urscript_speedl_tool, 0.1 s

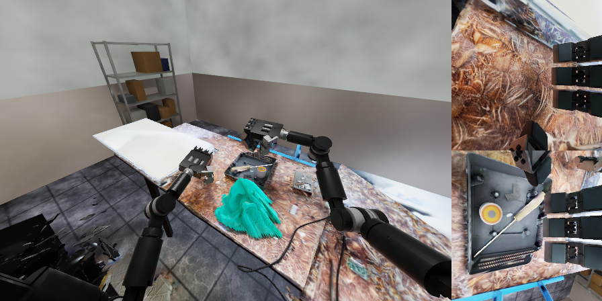R 134 429 631, 2 99 14, 40 12 -91, 18, tips -113 -70 126, -94 -93 123, -71 -111 123, -47 -128 115. L -101 548 581, -11 99 7, -35 -11 93, 38, tips -111 67 130, -105 108 130, -81 127 129, -59 146 123. Base. Camera 600, 0 55 83, 100 0 0

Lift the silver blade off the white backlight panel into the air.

speedl(in_tool([0.000, 0.000, 0.000, 0.00, 0.00, 0.00]), a=5) # right
rq_move(214) # right
set_thumb([0.000, 0.000, 0.000]) # right
set_index([0.000, 0.000, 0.000]) # right
set_middle([0.000, 0.000, 0.000]) # right
set_ring([0.000, 0.000, 0.000]) # right
speedl(in_tool([0.048, 0.014, 0.051, -0.02, -0.06, 0.13]), a=5) # left
rq_move(152) # left
set_thumb([0.000, 0.000, 0.000]) # left
set_index([0.000, 0.000, 0.000]) # left
set_middle([0.000, 0.000, 0.000]) # left
set_ring([0.000, 0.000, 0.000]) # left
set_base([0.000, 0.000, 0.00])
